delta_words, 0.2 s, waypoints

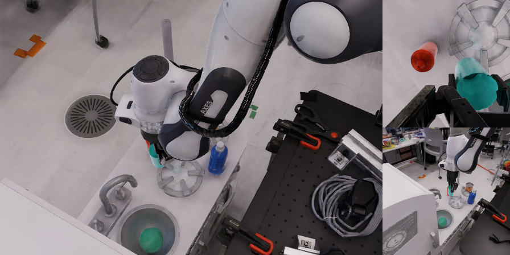R -85 936 511, -3 100 2, 51 3 -86, 47. Camera 1059, 0 85 53, 100 0 0

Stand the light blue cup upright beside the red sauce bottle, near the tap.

R left 50 down 4 away 7 tipnear 1 ccw 1 tipright 2 close 40
